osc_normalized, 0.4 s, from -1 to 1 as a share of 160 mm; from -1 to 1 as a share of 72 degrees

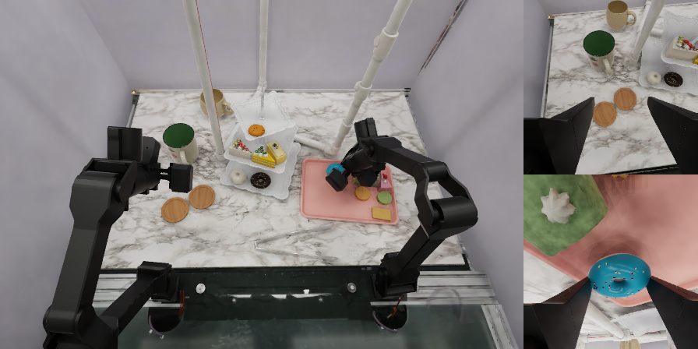R 364 -221 37, 26 28 -92, -74 68 0, 59. L 239 280 256, 60 -6 -79, -11 -99 0, 62. Camera -106 44 850, 49 -1 -87, -1 -100 0

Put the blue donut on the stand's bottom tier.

[-0.126, 0.220, 0.203, 0.049, -0.046, 0.038, -0.28, 0.000, 0.000, 0.000, 0.000, 0.000, 0.000, -0.44]
